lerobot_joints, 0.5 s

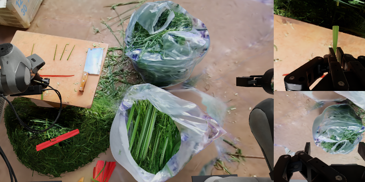R joints -3 -63 -7 -160 -2 126 -7, 351 -433 791, 48 2 -88, -2 100 1, 88. L joints -13 14 14 -139 -7 151 6, 493 404 458, -1 0 -100, -5 100 0, 10. Camera 38 -48 1460, 39 -1 -92, -3 -100 -1
{"right_j1.pos": -3.2, "right_j2.pos": -62.8, "right_j3.pos": -6.5, "right_j4.pos": -160.3, "right_j5.pos": -1.8, "right_j6.pos": 125.6, "right_j7.pos": -6.9, "right_grip.pos": 100, "left_j1.pos": -12.8, "left_j2.pos": 13.5, "left_j3.pos": 14.2, "left_j4.pos": -138.6, "left_j5.pos": -7.4, "left_j6.pos": 150.9, "left_j7.pos": 6.1, "left_grip.pos": 11}

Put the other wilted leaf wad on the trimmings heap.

{"right_j1.pos": -3.2, "right_j2.pos": -62.8, "right_j3.pos": -6.5, "right_j4.pos": -160.3, "right_j5.pos": -1.8, "right_j6.pos": 125.6, "right_j7.pos": -6.9, "right_grip.pos": 100, "left_j1.pos": -14.0, "left_j2.pos": 5.6, "left_j3.pos": 13.3, "left_j4.pos": -163.5, "left_j5.pos": -6.4, "left_j6.pos": 168.6, "left_j7.pos": 5.4, "left_grip.pos": 0}
